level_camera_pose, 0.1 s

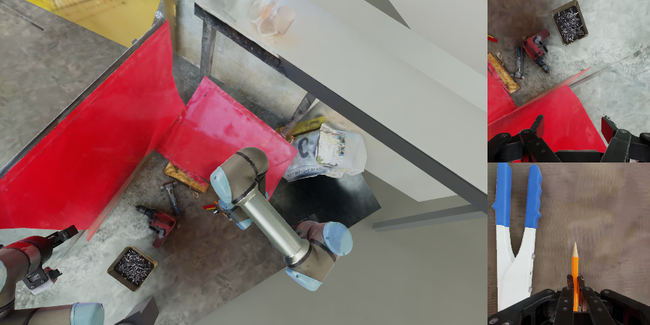R 160 1385 166, 0 100 0, -80 0 -59, 7. L -385 786 -2, -13 96 25, -84 2 -54, 77. Camera 1422, 20 93 32, 98 -21 0
R540846292500600500420500441007 L404697249487596525416502446077

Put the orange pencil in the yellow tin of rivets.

R537832290501600501421501439000 L404697249487596525416502446078
